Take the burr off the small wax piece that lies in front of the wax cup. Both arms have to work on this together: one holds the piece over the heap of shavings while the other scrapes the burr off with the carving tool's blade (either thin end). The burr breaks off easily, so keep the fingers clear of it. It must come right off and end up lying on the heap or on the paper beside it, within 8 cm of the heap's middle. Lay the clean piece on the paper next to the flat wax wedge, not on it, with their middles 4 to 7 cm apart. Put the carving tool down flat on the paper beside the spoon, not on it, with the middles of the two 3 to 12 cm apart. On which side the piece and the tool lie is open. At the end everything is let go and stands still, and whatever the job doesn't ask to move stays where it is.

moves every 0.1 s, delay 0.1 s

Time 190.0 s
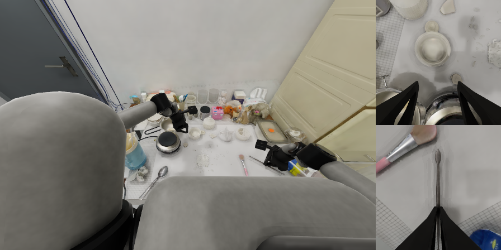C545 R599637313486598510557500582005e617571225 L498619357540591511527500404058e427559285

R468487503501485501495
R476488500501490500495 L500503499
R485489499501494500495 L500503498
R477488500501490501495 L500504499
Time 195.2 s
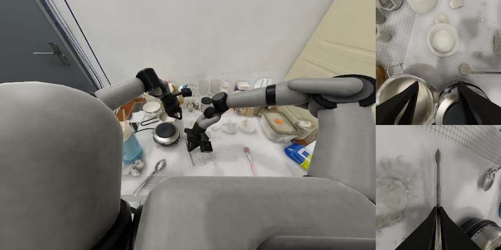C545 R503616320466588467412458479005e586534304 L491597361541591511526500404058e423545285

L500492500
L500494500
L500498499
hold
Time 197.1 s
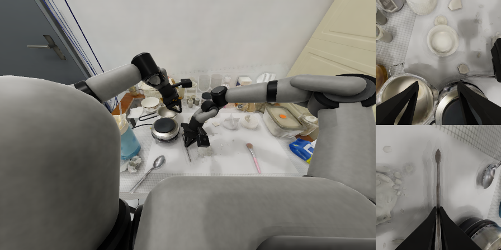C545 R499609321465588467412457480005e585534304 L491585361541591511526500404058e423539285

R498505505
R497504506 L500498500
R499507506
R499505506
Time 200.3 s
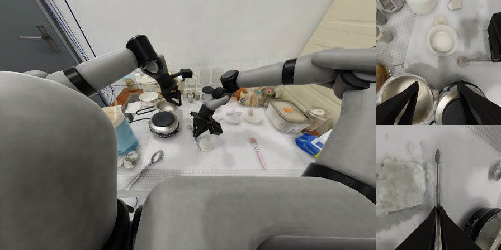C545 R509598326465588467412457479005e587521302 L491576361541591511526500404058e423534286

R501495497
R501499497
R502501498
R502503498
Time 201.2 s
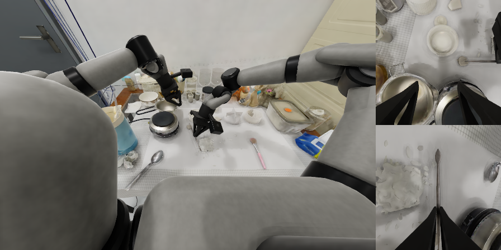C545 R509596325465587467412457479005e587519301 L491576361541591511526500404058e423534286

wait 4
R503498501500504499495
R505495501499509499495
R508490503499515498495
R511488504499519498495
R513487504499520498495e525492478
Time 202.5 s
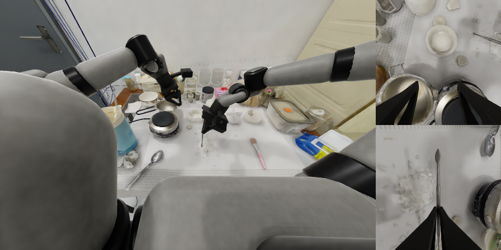C545 R517590326459588478409462518005e600512289 L491575360541591510525499403058e423534286

R516496507499520498495 L504503500503518505481
R516497505499520498495 L504502500504519505491
R516497505499519498495 L506502499504519505500
R517497507499519499495 L506504499503519505500
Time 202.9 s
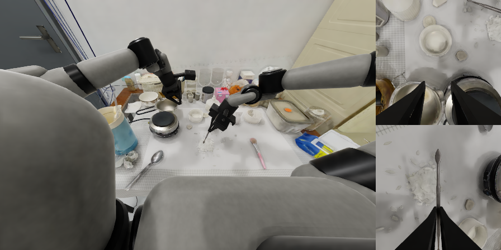C545 R524589327457589487417466544005e607510281 L492575361537593505501505400038e424531286

R517498506498520499495 L507504499503519505500
R517498506498520498495 L507503499503519505500
R517497506499519498495e517516481 L507503499503520504500
R517497506499519498495e518521481 L506503499503520504500e507494505
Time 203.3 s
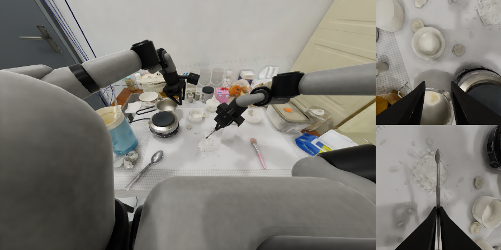C545 R532588330458591498434471569005e614513272 L495576360530595499471508405038e426530287

R516498505498520499495 L506504499503519505500e508491505
R516498505498520498495 L507501500504519505500
R517504503497520501495 L508501500504520505500
R519508501495520500495 L507503499503520505500
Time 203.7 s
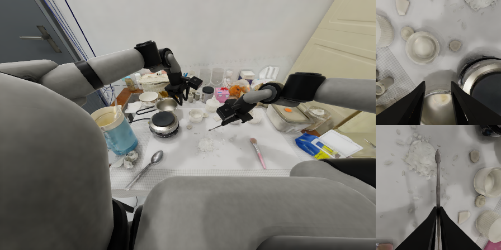C545 R539586333462592509454473585005e621528265 L496577360523597496445509417038e428528289

R518503502497520499495 L507504499503520505500e511493507
R518503503497520498495 L507503500503520504500e512489507
R518505502496520498495 L508500501504520504500
R518504503497519498495 L510500501504519504500
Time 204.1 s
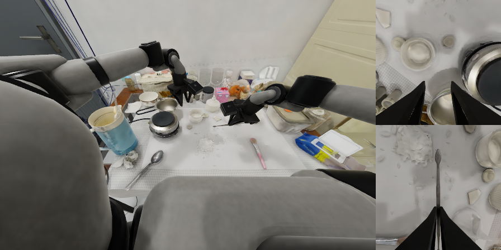C545 R546586334467593515476477594005e623535261 L497578359515599493426507433038e431527292

R516501504499518498495 L508503499503518505500
R510501503499512499495 L505502500502512503500e510487503
R508501503499509499495 L504502500502510502500e510483502
R510501504500510499495 L505498501503511501500
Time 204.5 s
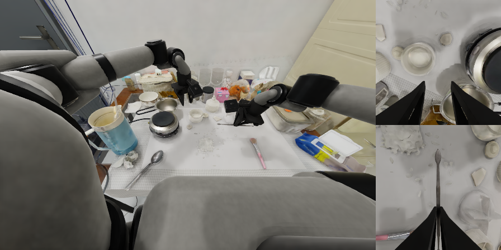C545 R552587334473595517498481598005e622536260 L500578360508600494413504452038e435525295

R509500505500510499495 L508499501502510501500
R508500504500509499495 L506502500502509501500e510491503
R506499504501506499495e499504501 L502503499501506501500e509487500
R506499505501506500495 L505500500502510502500
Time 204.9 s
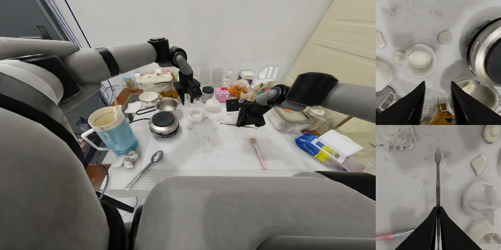C545 R556587335477595519511483598005e622535261 L500578360504600496407503464038e439521296

R508502504499508500495 L508500500503515503500
R507502502499507499495 L508502499502513502500
R503501503500503499495 L505503499501509502500e511490502
R501500503 L502503500501508502500e512486501
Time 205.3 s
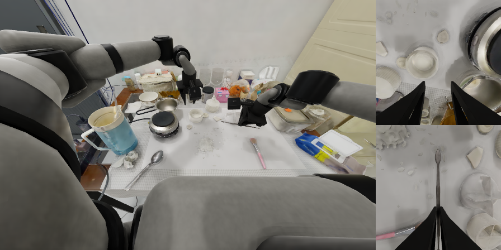C545 R558587335479596520518483597005e622535261 L502578360501600498402500479038e442519297

R501500503 L504499500502506500500
R501500503 L506498500501503499500
R501500503 L503502499
R501501502 L503503498
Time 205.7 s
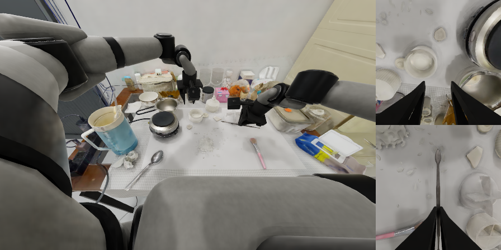C545 R558587336480596520518483597005e622535262 L502578360499600500401499484038e444516297

L502503499
L502503499
L502503499
L501502499
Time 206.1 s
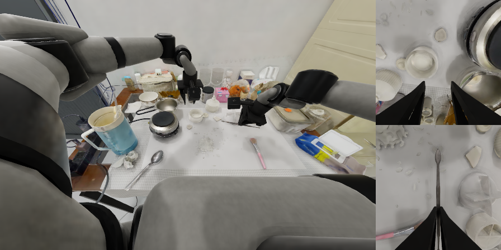C545 R558587336480596520518483597005e622535262 L503578360499600500401499485038e445516297

hold
Le507489498
Le516477495
L501497502e522471494
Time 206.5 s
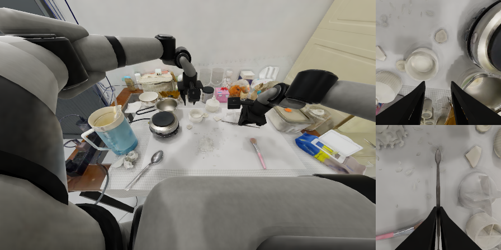C545 R558587336480596521518483597005e622535262 L503579359500600498401499485038e447514297

L503494503e526471493
L501497502e530471492
L497500502e534472491
L496497504e537473490
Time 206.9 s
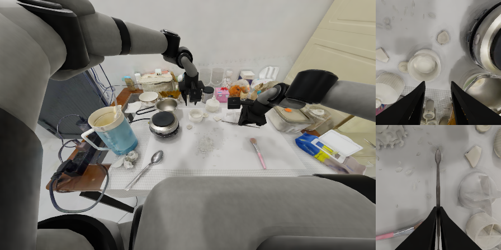C545 R558587336480596521518483597005e622535262 L504579359500600498401500486038e455505295

L497493505e541474489
L497493505e544477489
L494495505e547482489
L494495506e551486489
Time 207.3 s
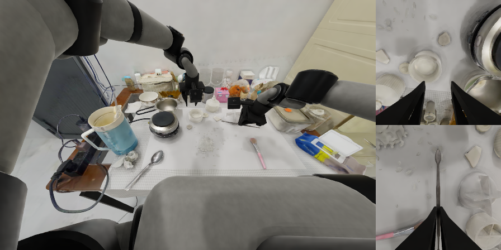C545 R558587336480596521518483597005e622535262 L505580359500600498401500486038e465499293

L495493506503499500500
L498492506503500500500
L495493506e525494494
L494496505e524495494
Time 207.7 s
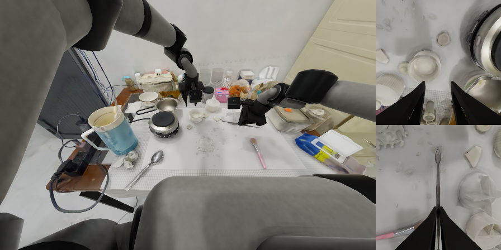C545 R558587336480596521518483597005e622535262 L505580358501600498401500486038e472496292

L495493506503499501500
L495490508504499501500
L494490508504498500500
L493495505
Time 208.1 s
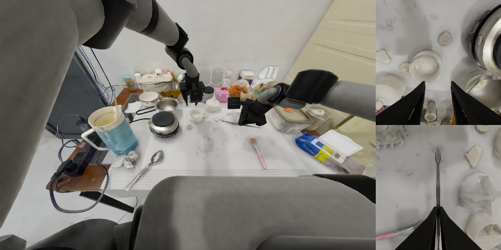C545 R558587336480596521518483597005e622535262 L505579359501600499401501486038e475496292

L493500502
L496501501
L498500501
hold
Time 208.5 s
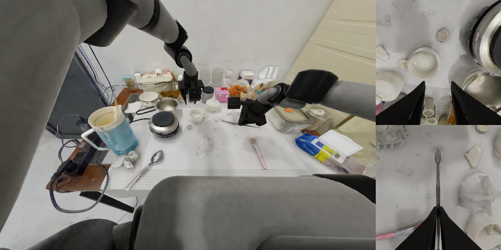C545 R558587336480596521518483597005e622535262 L504578360500600500401500486038e477495291

L498501501
hold
hold
hold
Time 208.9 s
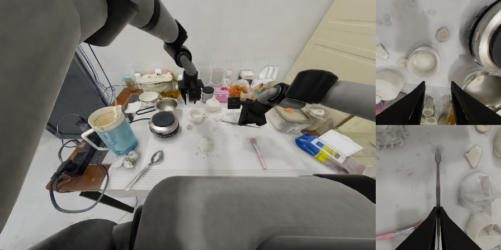C545 R558587336480596521518483597005e622535262 L504578360500600500401500485038e477495291

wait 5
Le486503503
Le471506505
L494503500e463510506
L489505501e461515507
L490503502e460518507
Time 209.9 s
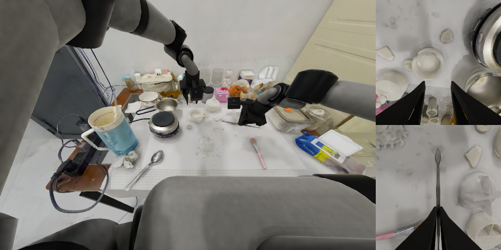C545 R558587336480596521518483597005e622535262 L505578359502600500401502486038e468497292

L494501502e460522507
L492500503e459526507
L492496505e459530507
L493494506e462533507
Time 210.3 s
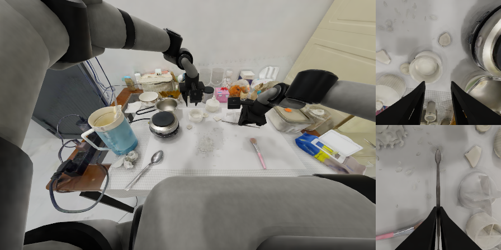C545 R558587336480596521518483597005e622535262 L505579358501600498401501487038e457503295

L493495506e465537507
L492497505e468540507
L492497505e471543507
L493496505e475545506
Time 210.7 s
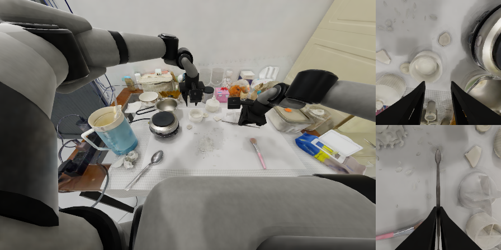C545 R558587336480596521518483597005e622535262 L505579359501600498401501487038e448513297

L493496504e482536505
L492498504
L493495505
L496495504
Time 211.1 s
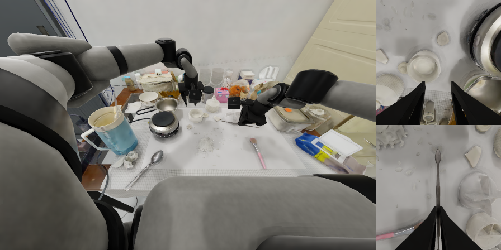C545 R558587336480596521518483597005e622535262 L504579359500600499401500486038e443521298

L498497502
L499499502
L499499502
hold
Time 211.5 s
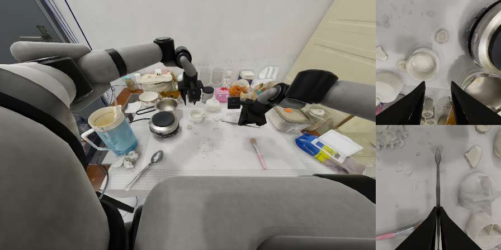C545 R558587336480596521518483597005e622535262 L503578360500600500401500486038e442523298

hold
hold
hold
B495501500
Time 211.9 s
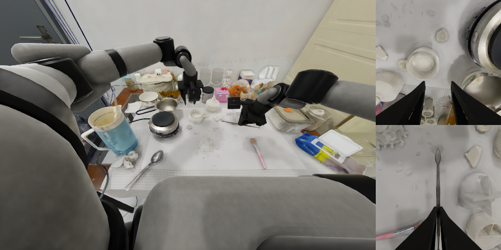C545 R558587336480596521518483597005e622535262 L503578360500600500401500486038e441524298

B490501500
B486501500
B482501500
B481501500
B481501500
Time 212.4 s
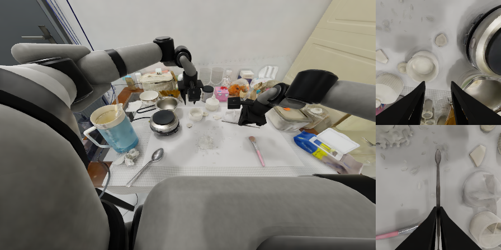C545 R558587336480596521518483597005e622535262 L503578360500600500401500485038e441524299

B481501500
B481501500
B481501500
B481501500
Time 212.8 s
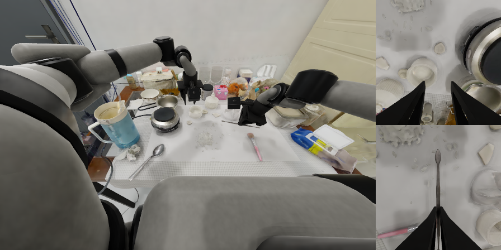C545 R558587336480596521518483597005e622535262 L503578360500600500401500485038e441524298

B481501500
B481501500
B481501500
B481501500
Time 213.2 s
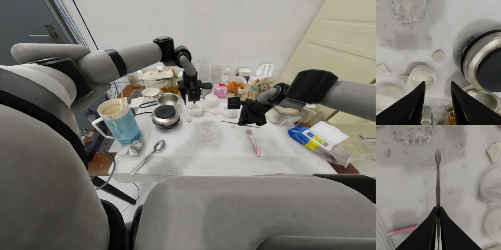C545 R558587336480596521518483597005e622535262 L503578360500600500401500485038e441524299

B481501500
B481501500
B481501500
B481501500
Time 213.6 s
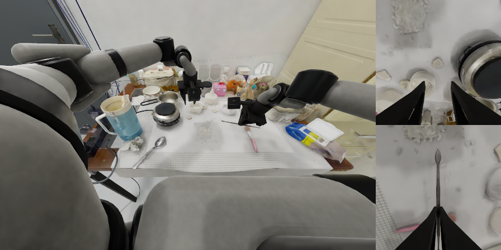C545 R558587336480596521518483597005e622535262 L503578360500600500401500485038e441524299

B481501500
B480501500
B480501500
B480501500
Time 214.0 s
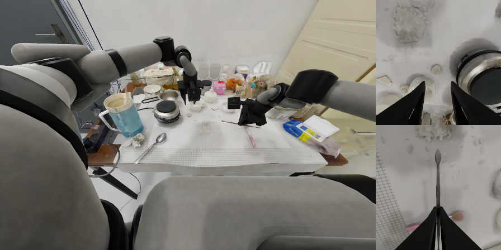C545 R558587336480596521518483597005e622535262 L503578360500600500401500485038e441524299

B481501500
B481501500
B481501500
B486501500
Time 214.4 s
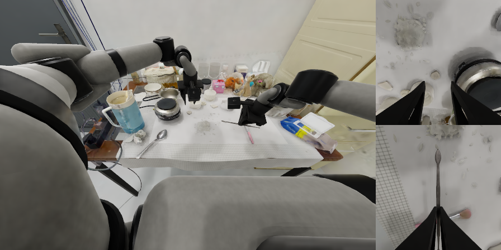C545 R558587336480596521518483597005e622535262 L503578360500600500401500485038e441524299

B491501500
hold
hold
hold
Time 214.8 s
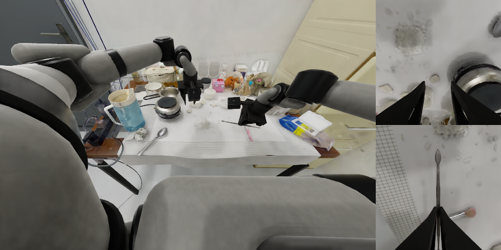C545 R558587336480596521518483597005e622535262 L503578360500600500401500485038e441524299

hold
hold
hold
hold
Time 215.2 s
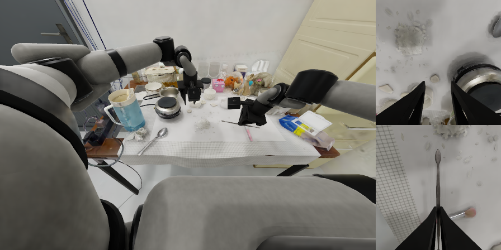C545 R558587336480596521518483597005e622535262 L503578360500600500401500485038e442524299

L501508507
L501516514499501500500
L503524520
L506528521e526505514
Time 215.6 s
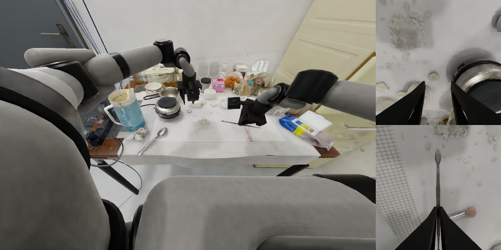C545 R558587336480596521518483597005e622535262 L502581364499600500401499484038e444526301

L507523517e526497511
L507516515501503500500
L509512515502503499500
L509514512
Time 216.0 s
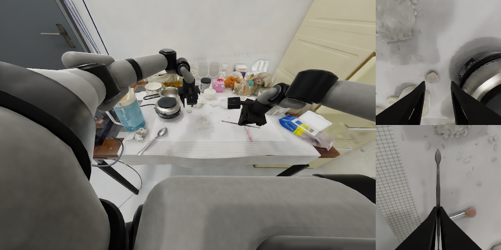C545 R558587336480596521518483597005e622535262 L501590371498600499401497485038e451528305

L507517507e519501506
L507513506e519497505
L506503505
L508501503
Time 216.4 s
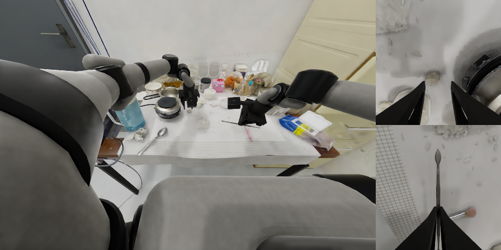C545 R558587336480596521518483597005e622535262 L502597375498600499401497485038e458529307

L506504502
L504507501
L505508501
L505509500e508501502
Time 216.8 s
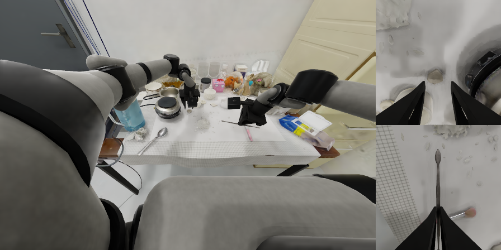C545 R558587336480596521518483597005e622535262 L502598376498600500401498486038e459529308

L505507500e508499501
L504503499
L506499500
L505499500
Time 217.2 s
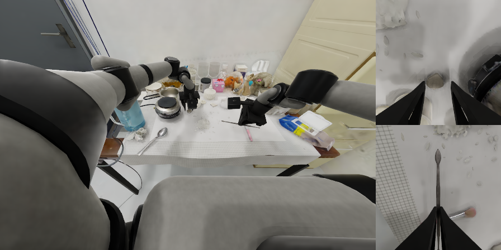C545 R558587336480596521518483597005e622535262 L502600376498600499401498485038e460530308

L505500500
L505499500
L504500500
L502500500
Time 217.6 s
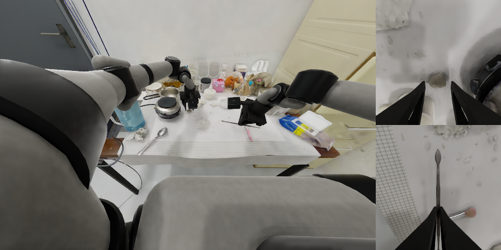C545 R558587336480596521518483597005e622535262 L503600377499600500401499486038e461530308

hold
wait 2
L499503500500501500500
L499505499
L499507499499501500500
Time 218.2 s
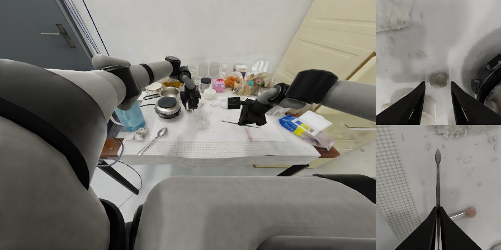C545 R558587336480596521518483597005e622535262 L503600377499600500401499487038e461530308

L499507499
L500508499500501500500
L501506499
L500505499
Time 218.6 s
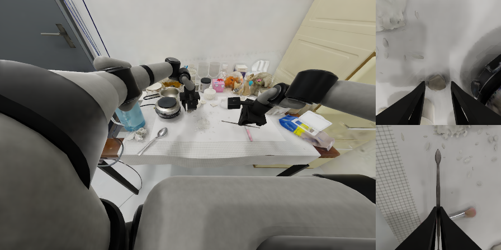C545 R558587336480596521518483597005e622535262 L503601377499600500401499488038e461530308

L500505499
L500506499
L500506499
L500506499
